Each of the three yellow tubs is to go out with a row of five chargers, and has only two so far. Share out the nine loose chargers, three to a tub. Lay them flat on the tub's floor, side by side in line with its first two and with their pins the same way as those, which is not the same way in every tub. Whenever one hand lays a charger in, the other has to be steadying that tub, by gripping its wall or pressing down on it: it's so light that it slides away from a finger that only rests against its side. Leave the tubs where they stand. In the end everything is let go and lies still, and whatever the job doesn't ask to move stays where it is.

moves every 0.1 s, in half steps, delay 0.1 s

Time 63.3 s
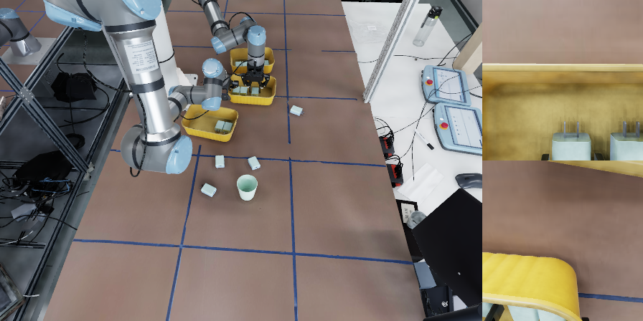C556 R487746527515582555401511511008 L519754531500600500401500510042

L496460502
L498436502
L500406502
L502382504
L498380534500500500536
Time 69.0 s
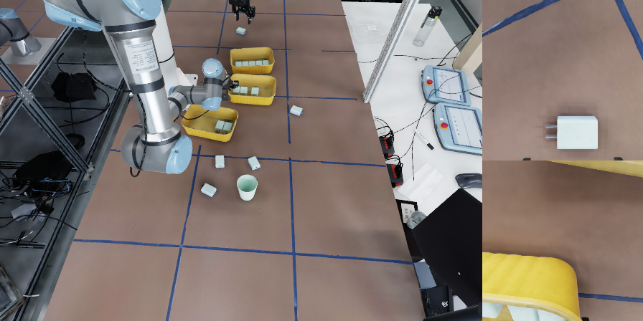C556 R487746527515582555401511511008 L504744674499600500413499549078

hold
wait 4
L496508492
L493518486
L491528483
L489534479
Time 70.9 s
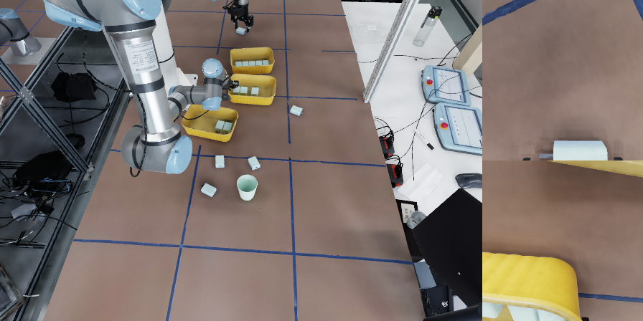C556 R487746527515582555401511511008 L501756671499600500413499549078

L500510496
L500506496
L500504496500500500466
L500500496500500500466
L500500498500500500466
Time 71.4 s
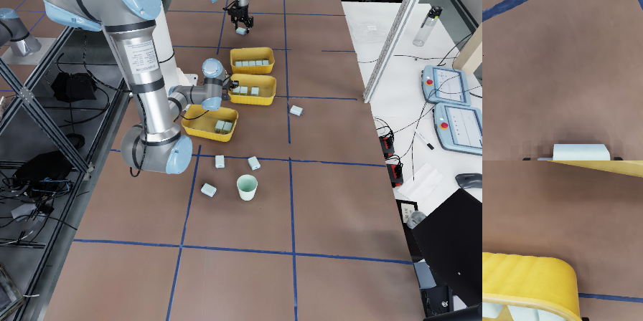C556 R487746527515582555401511511008 L501757671499600500413499549078

L500498498
L500490498500500500476
L500482500500500500482
L500460500500500500482
L500440502500500500482
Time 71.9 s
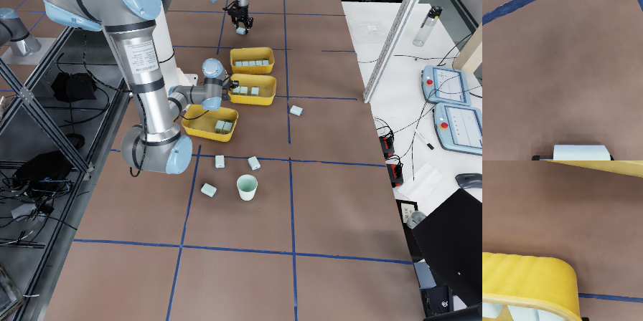C556 R487746527515582555401511511008 L501756670499600500413499549062

L506420468
L512408429
L515400395
L520394373
L523392358
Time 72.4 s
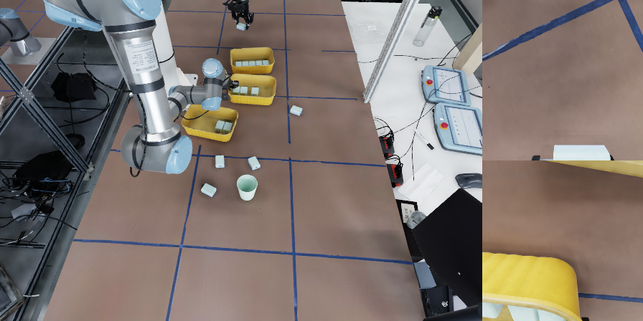C556 R487746527515582555401511511008 L503744661499600500413499549062

L523390354
L517416389
L517416389
L519414385
L522406372
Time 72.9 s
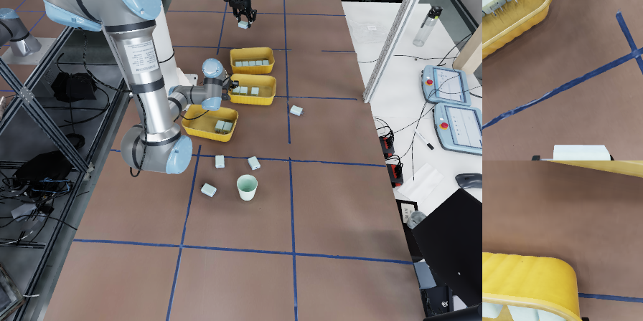C556 R487746527515582555401511511008 L505731644499600500413499549062

L523398362
L517420393
L511442427
L507466459
L503480480
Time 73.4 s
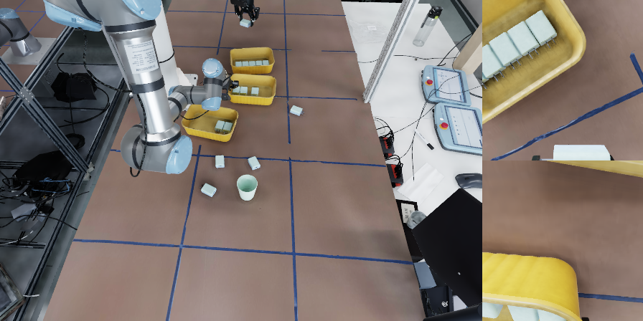C556 R487746527515582555401511511008 L508719627499600500413499549062

L501490492
L502494496
L502496500
hold
hold
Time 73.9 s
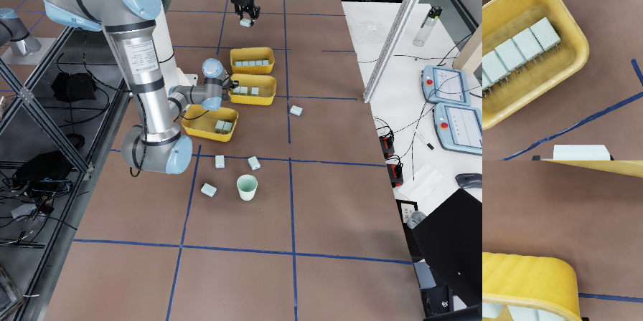C556 R487746527515582555401511511008 L509718625499600500413499549062

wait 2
L504506494500504500490
L514520473500514500490
L530540438500528500490
L547562393500544500490
L561580346500562500490
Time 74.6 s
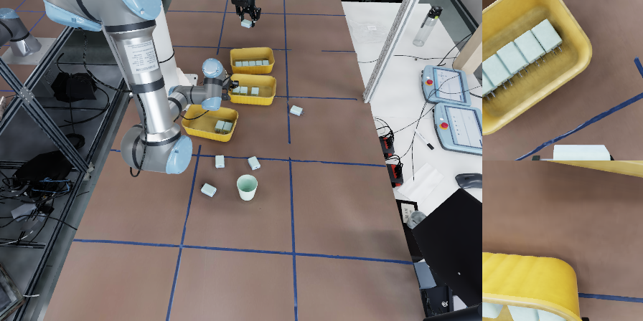C556 R487746527515582555401511511008 L510719622499600500415500553062

L570590299500578500490
L571592257500590500490
L554570300502572500490
L546562275502578500490
L537552253502582500490
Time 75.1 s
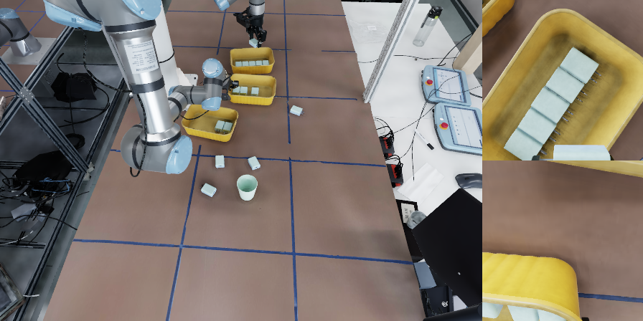C556 R487746527515582555401511511008 L521732591500600500444500583062

L526538300500566500490
L518530274500574500490
L509518261500576502490
L500508247500580502490
L493496252500576500490
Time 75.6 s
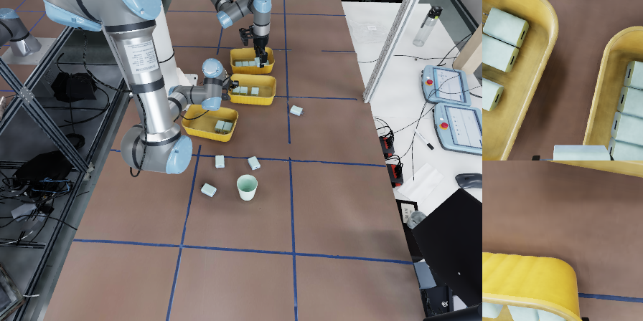C556 R487746527515582555401511511008 L525737557500600500480500598062

L486488282500566500490
L484488335500550500490
L485490391500534500490
L490494434500520500490
L492498466500510500490
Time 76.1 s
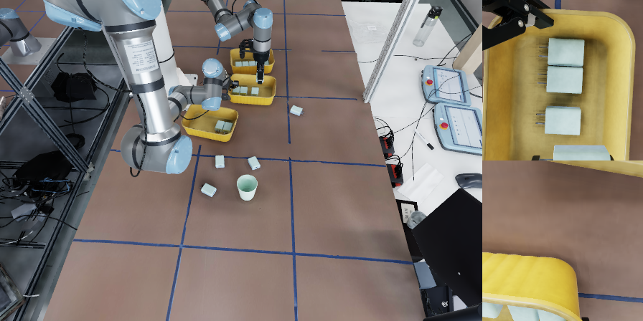C556 R487746527515582555401511511008 L524736531500600500507500600062

L495500482
L495502490
L496502494
L496502496
L496500498
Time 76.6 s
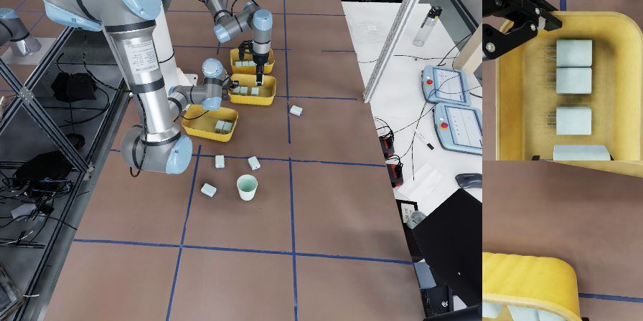C556 R487746527515582555401511511008 L523736528500600500510500599062

hold
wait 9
L506512502
L510522499
L514532499
L518540499
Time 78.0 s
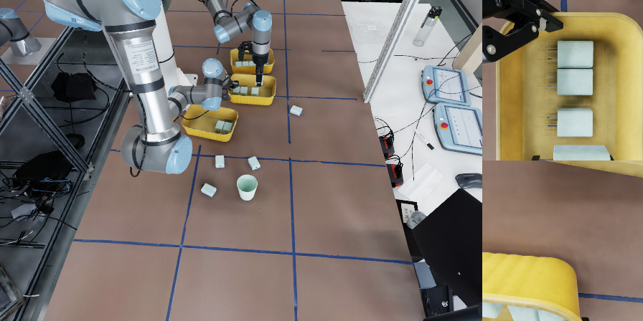C556 R487746527515582555401511511008 L523737528500600500510500599062

L520540497
L520540495
L520540495
L520542495
L520542495
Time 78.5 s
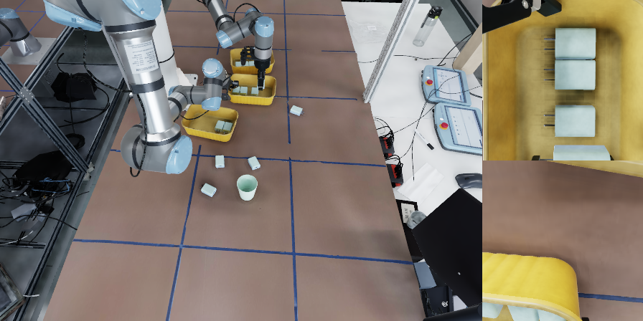C556 R487746527515582555401511511008 L526744528500600500510500599062

L518542495
L512544495
L508544496
L502544496
L494544496
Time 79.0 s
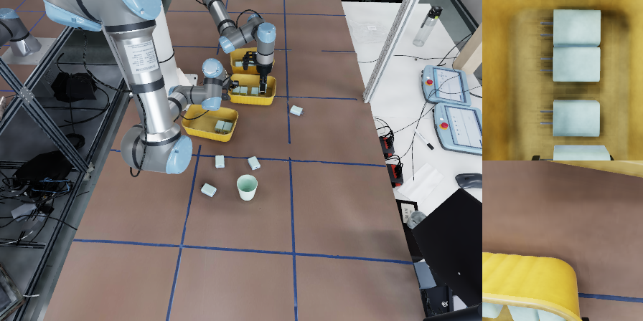C556 R487746527515582555401511511008 L528750528500600500510500599062

L488538497
L482530497
L478520497
L476516501
L474510502
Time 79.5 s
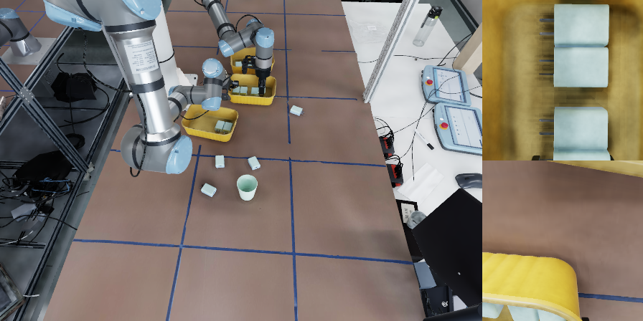C556 R487746527515582555401511511008 L527755528500600500510500599062

L476506499
L478502499
L482502499
L488502499500500502514
L492502499500500502508
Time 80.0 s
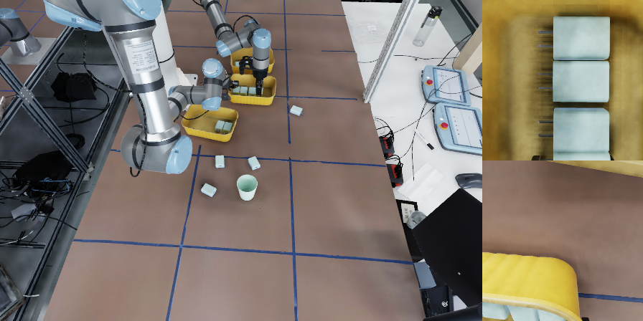C556 R487746527515582555401511511008 L524756528500600500510500599062

L494502498500500502508
L496500498500500500508
L496490500500500500507
L498480500
L498456498
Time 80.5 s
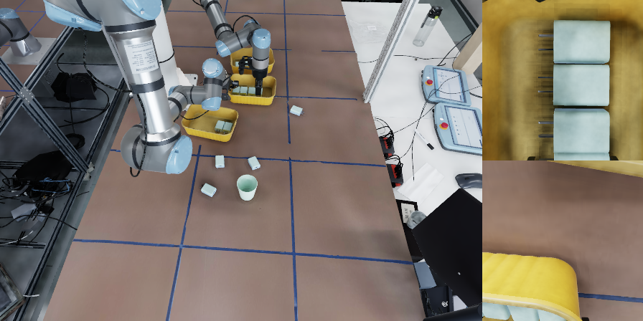C556 R487746527515582555401511511008 L523755528499600500510500599070

L500436500
L502406500
L504380502
L502374502500500500508
L500376502500500500508
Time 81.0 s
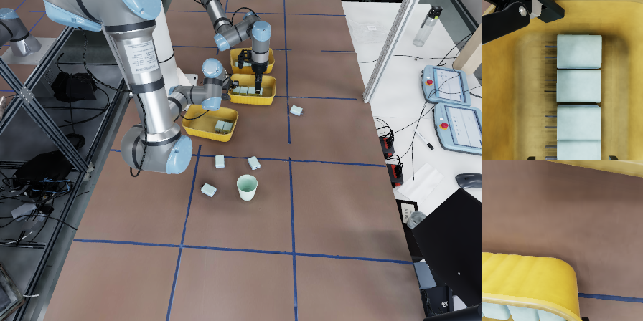C556 R487746527515582555401511511008 L522743528499600500510500599070

L500406502500500500508
L502436500500500500508
L502462498
L504478496
L504488496
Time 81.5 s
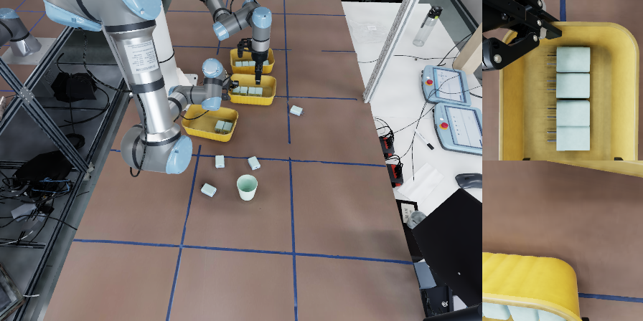C556 R487746527515582555401511511008 L522733529499600501510499600078

L504492496
L504494498
L502496498
hold
hold
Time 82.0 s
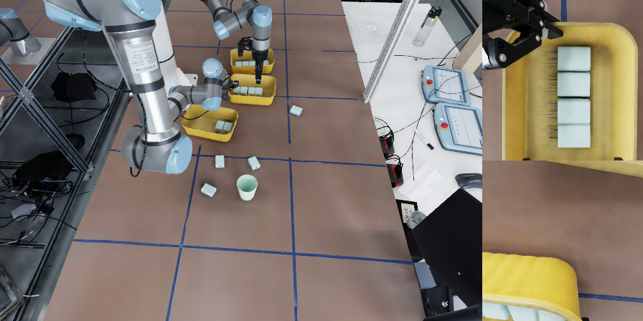C556 R487746527515582555401511511008 L522731528499600500510500599078

hold
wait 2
R500500500500500500528
R500500500500500500528
R500500500500500500528
R500498500500500500528
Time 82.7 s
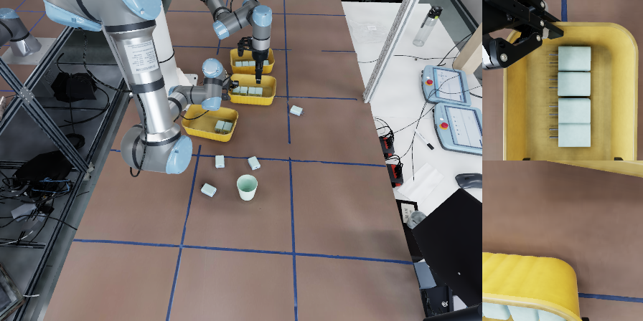C556 R487746527515582555401511511015 L522731528499600500510500599078

R500488500500500500515
R500476500
R500448500
R502424500
R502408500500500500540
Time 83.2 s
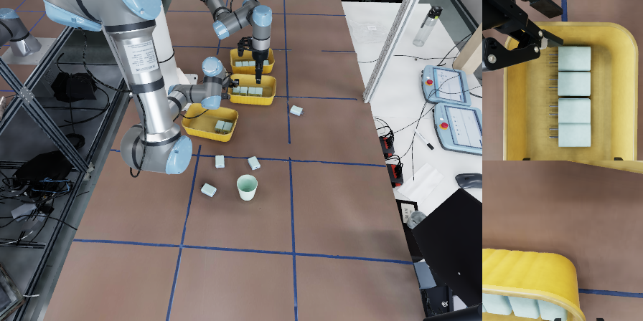C556 R487742527515582555401511511036 L522731528499600500510500599078

R502398500500500500540
R500394500500500500540
R500392500500500500540
R500416500500500500525
R500442500500500500510
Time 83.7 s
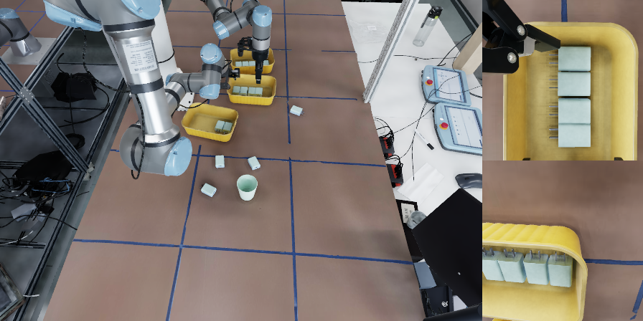C556 R487727527515582555401511511076 L522731528499600500510500599078

R500466500
R500484500
R500492500
hold
hold
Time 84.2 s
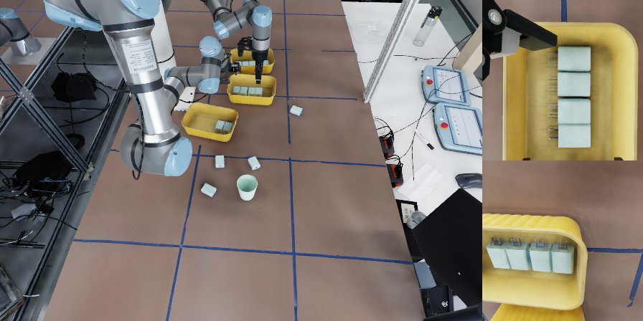C556 R487723527515582555401511511078 L522731528499600500510500599078

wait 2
L491508511500502496500
L466530536497502484500
L430546568492502470500
L398548599485500459500
L377532618479498451500
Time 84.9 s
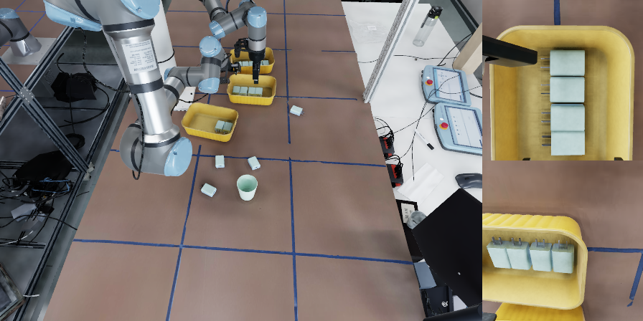C556 R487723527515582555401511511078 L517736534507600499511500599078

L377506620475496451500
L398486601475494459500
L430478568480496471500
L458480541487496483500
L479484519491498491500
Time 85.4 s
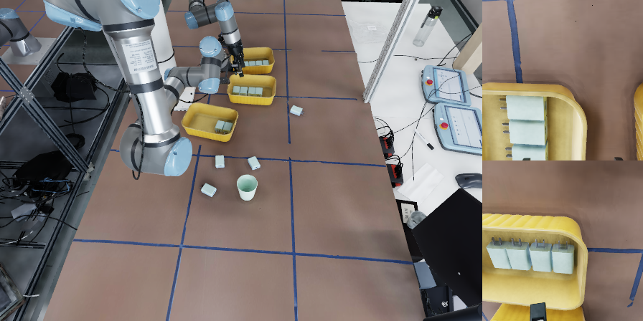C556 R487723527515582555401511511078 L502737549528595489510509599078

L491490509
L496494502
L498496500
L500496498
hold
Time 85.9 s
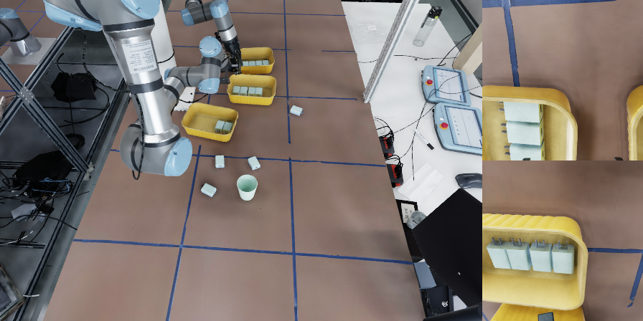C556 R487723527515582555401511511078 L501736550530595487509510599078

hold
R514508497496500500500
R552530493488504503500
R607560485476508505500
R676588469460516508500
R739598449449524513500
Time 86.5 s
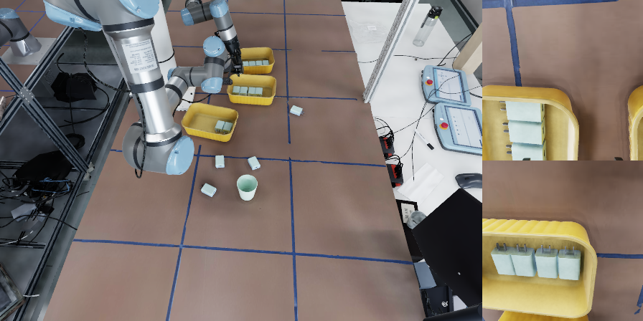C556 R494728526515586549401510512078 L501736550530595487510511599078

R704576455457522511500
R738562435453528515500
R761536416451534521500
R714520427461530516500
R733494409461536522500
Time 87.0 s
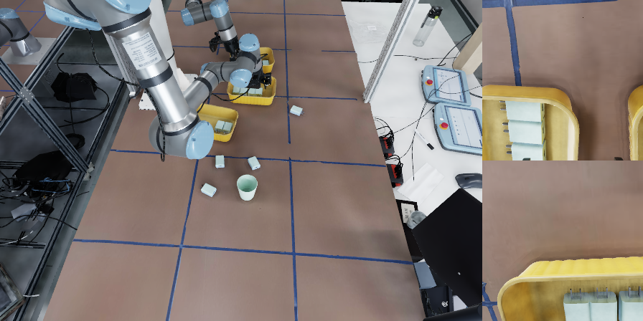C556 R530739517513596523403507524078 L501736550530595487509510599078

R732466399463540524500
R683464416471532520500
R679444413473534520500
R655436418477532519500
R626440432483528515500
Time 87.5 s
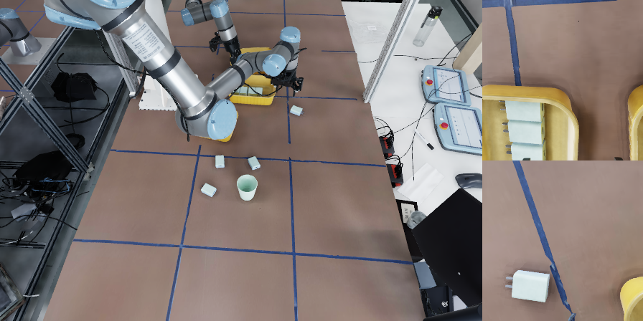C556 R557736505506600507408503538078 L501736550530595487509510599078

R589454450489520511500
R554468469492514506500
R529482482496508504500
R515490491
R510494495
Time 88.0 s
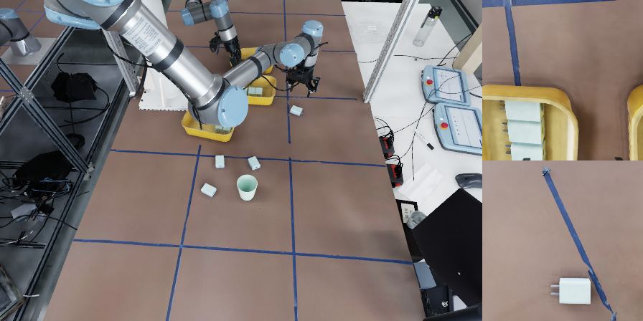C556 R569730498500600500412500547078 L501736550530595487509510599078

R506496498
R506496500
hold
hold
hold
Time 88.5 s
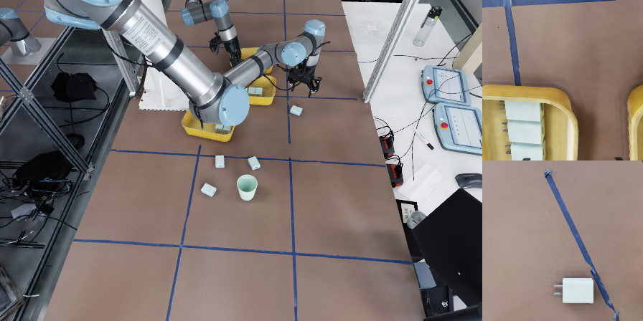C556 R570729498500600500412500548078 L501736550530595487509510599078

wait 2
R502532508
R509590521
R512620527
R508608528
R503578520
R499546512
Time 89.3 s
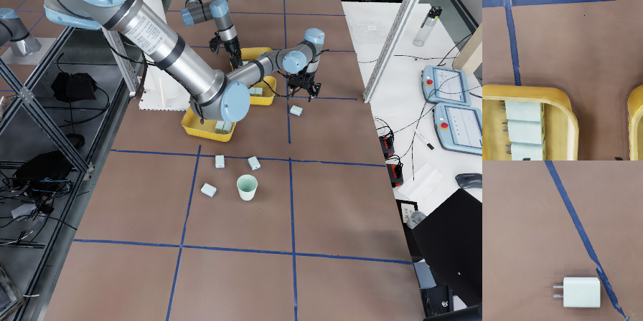C556 R572741500500600500412500548078 L501736550530595487509510599078

R497524508
R496512504
R496506504
R498504502
hold
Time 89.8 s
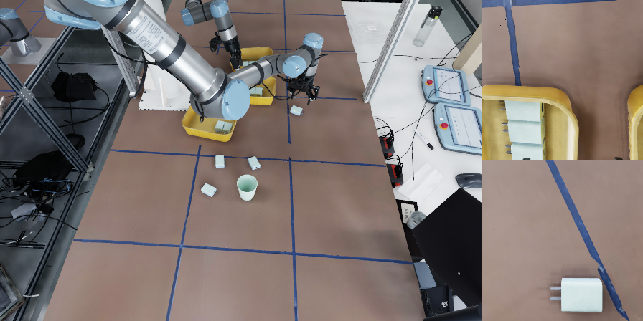C556 R572744501500600500412500548078 L501736550530595487509510599078

hold
hold
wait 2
R498506494500500498505 L500510500500500500460
R495516486500500498505 L498520500500500500460
R495516486500500498505 L500520500500500500460
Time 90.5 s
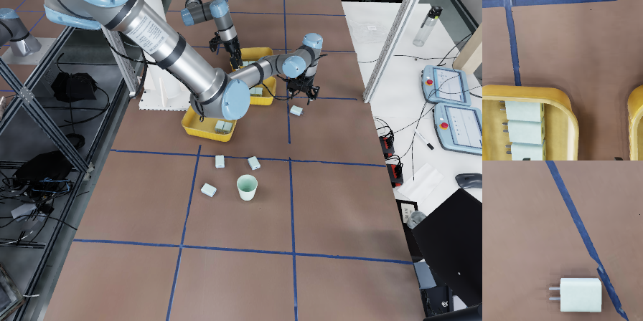C556 R572745501500600500412500548078 L501736550530595487510511599078

R493524480500500500505 L500526502
R493526480 L500528502502500500468
R495526482 L500528502502500500481
R495528482 L500528502502500500495
R495530484 L500528502
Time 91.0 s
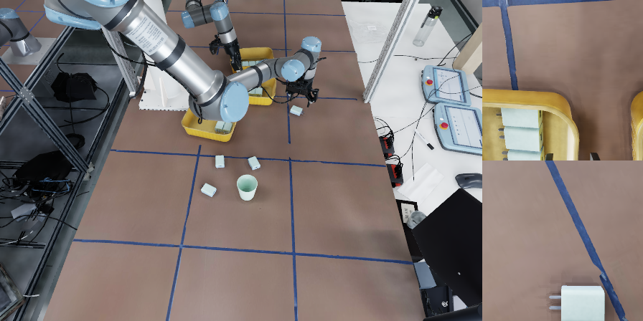C556 R571747499500600500412500548083 L501740550530595487510510599038

R495528486 L500526500
R495526486 L502522500
R497524488 L502520500
R497524490 L502520500
R498524492 L500518500
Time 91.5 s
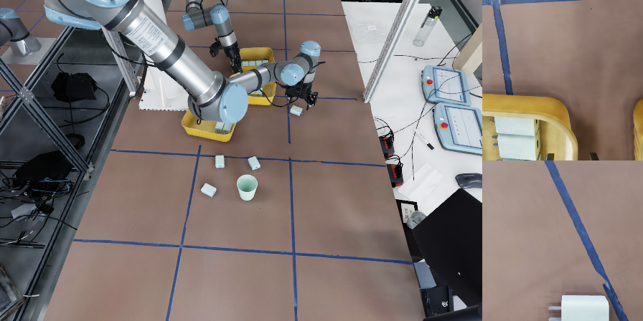C556 R571751498500600500412500548083 L501743550530595488510510599036

R498522494 L500518500
R498520494 L500516500
R500518496 L500514500
R500516496 L502510500
R500514498 L502508500
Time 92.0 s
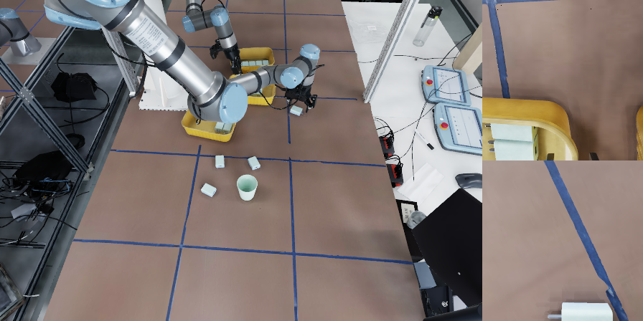C556 R570754497500600500412500548083 L500745550530595488510510599036

R500512500 L502504500
R500510500
R500510500
R500510500
R500510500
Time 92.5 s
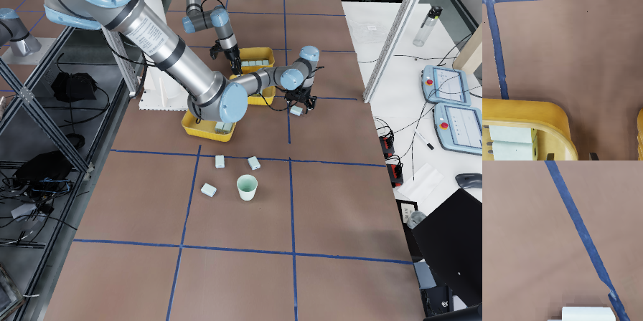C556 R570756497500600500412500548083 L501746550530595488510510599036

R500510500
R500508500
R500508500
R500508500
R500508500
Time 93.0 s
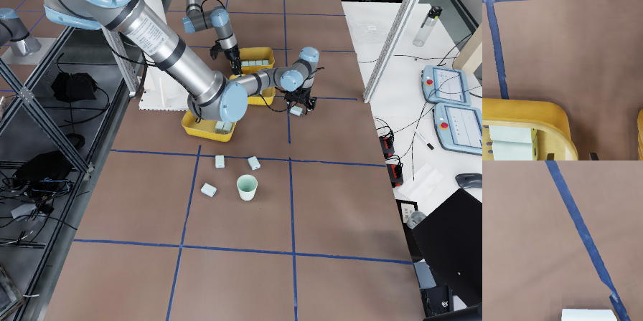C556 R570757497500600500412500548083 L501746550530595488510510599036

R500506500
R500502500500500500461 L500500500500500500464
R500500500500500500461 L500500500498500500464
R500498500500500500461 L500500500500500500464
hold
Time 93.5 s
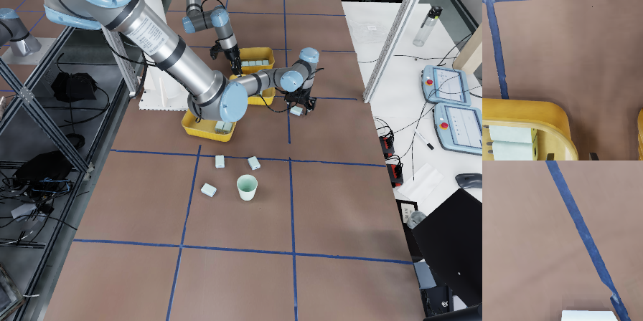C556 R570757497500600500412500548066 L501746549530595487510510599027

R500498500500500500477 L500500502500500500473
R500500500500500500482 L500502502500500500487
R500500500500500500482 L500502502500500500490
R500500500500500500482 L500502502500500500490
R500490500 L500502502500500500490
R500482500
R500460500
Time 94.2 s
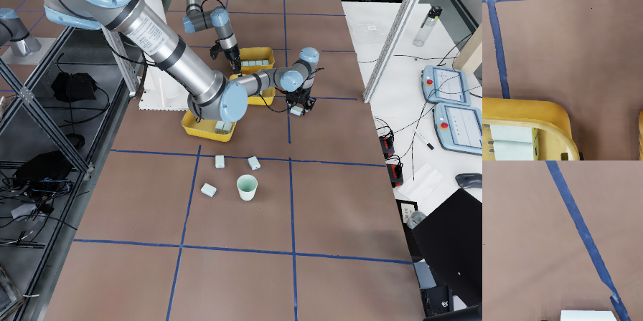C556 R570757497500600500412500548062 L501746549530595487510510599010

R500444496
R500404496500518500490
R498370500500536500490
R498388500500562500490
R498418498500582500490
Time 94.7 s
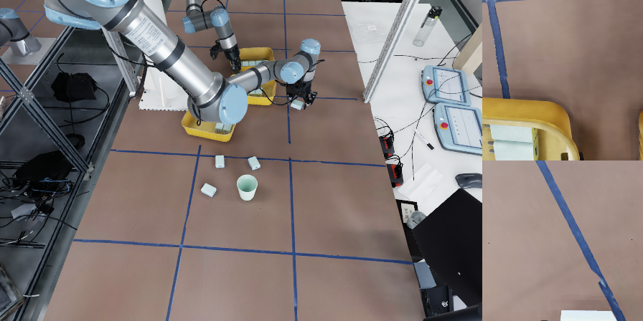C556 R570746498500600500415500553062 L501746549530595487510511599010

R500452496500598500490
R500476494498606500490
R502488494498584500490
R502496494498558500490
R504496496500534498490
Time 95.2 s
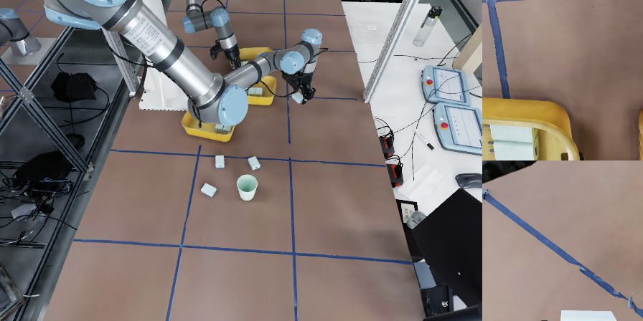C556 R569738498500600499451500587062 L501746549530595487510511599010

R504496498500516498490
R504496498500508498490
R502498498
R502500496
R502502496
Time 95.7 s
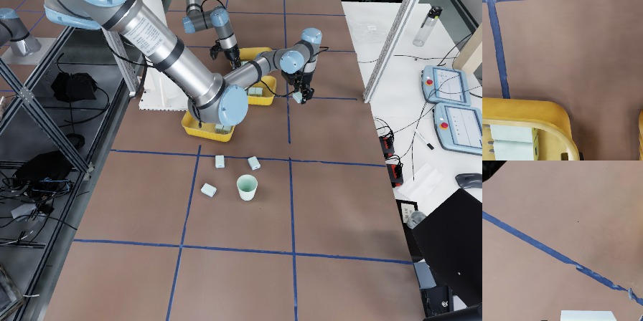C556 R570738498501600499458501591062 L501746549530595487510511599010

R502502496
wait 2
R494502504500502502490
R475502522500508502490
R449504545500518502490
R416504571500530502490
R384504595500542500490
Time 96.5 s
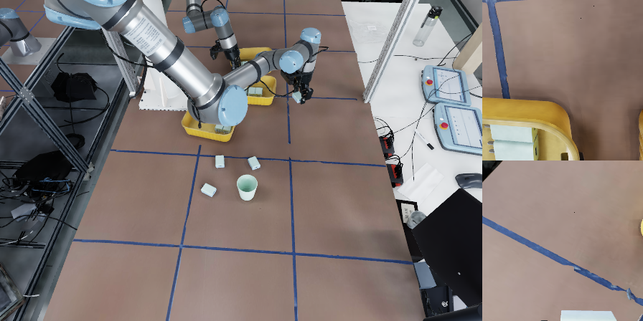C556 R567738501500600499462501592062 L501746549530595487510511599010

R361502611500552500490
R341498618500558500490
R331494619500560500490
R331490611500560500490
R342488598500554500490
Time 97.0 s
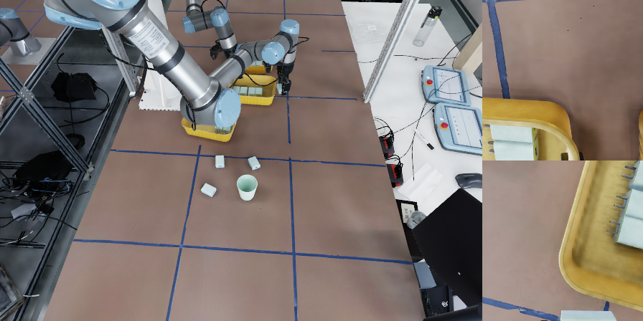C556 R545738517500600499489501599062 L501746549530595487510511599010

R363488581502548500490
R394488561502536500490
R428492539502524502490
R455496523500514502490
R475498514500506502490
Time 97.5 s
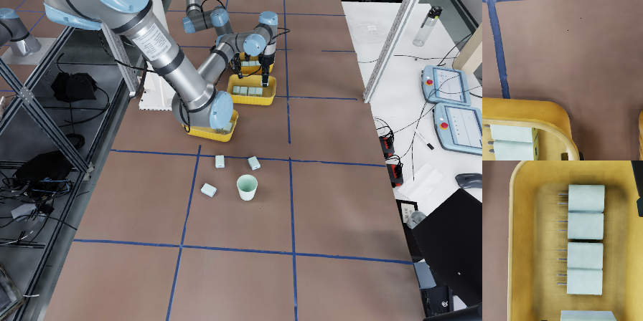C556 R529736526500600500509500600062 L501746549530595487510511599010

R487500509
R490500507
R492500504
R494498504
R496498504
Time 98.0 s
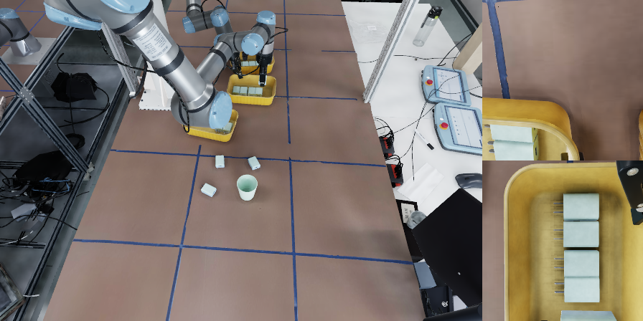C556 R527736527500600500511500599062 L501746549530595487510511599010

R498498504
hold
hold
hold
hold
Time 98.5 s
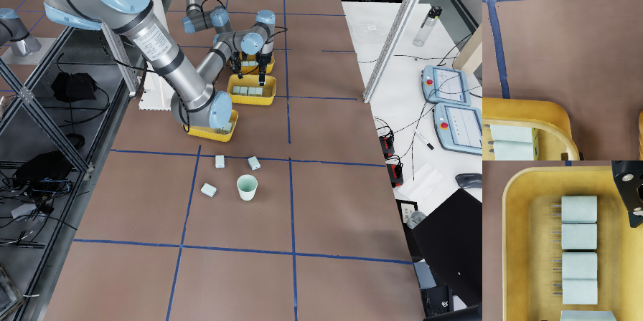C556 R527736528500600500510500599062 L501746549530595487510511599010

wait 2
R506510498
R512520495
R518528495
R522532495
R524534495
R526536494
R524536497
